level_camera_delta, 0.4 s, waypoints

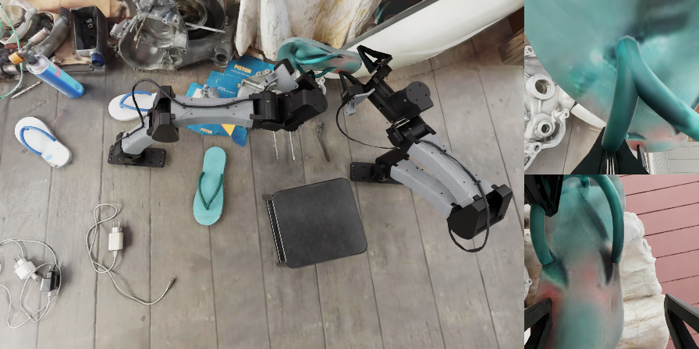R 245 609 425, -64 -6 76, 16 -99 5, 97. L 138 646 414, 38 28 88, 50 -86 6, 5. Camera 890, 0 98 19, 100 0 0

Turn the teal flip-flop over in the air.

R498523516493506499501 L502500497499502500495
